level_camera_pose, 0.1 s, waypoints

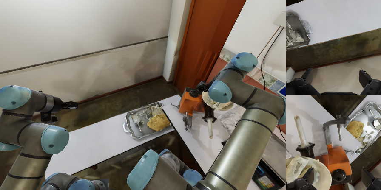R 357 552 467, 0 95 31, -90 -13 41, 88. L -423 544 388, -5 87 49, -100 -1 -10, 87. Camera 1173, -2 76 65, 100 2 0
R589638367500595531410487541088 L394636347495587549400499490087

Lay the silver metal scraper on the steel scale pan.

R609644369500599513434491574088
